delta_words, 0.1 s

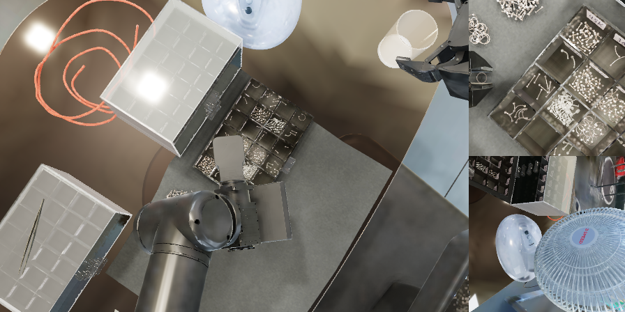R 252 742 314, -74 56 37, 42 -4 91, 105. L 6 963 30, 0 100 0, 99 0 12, 11. Camera 976, 0 99 16, 100 0 0

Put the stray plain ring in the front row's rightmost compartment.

R right 0 L up 1 tipaway 0 close 11
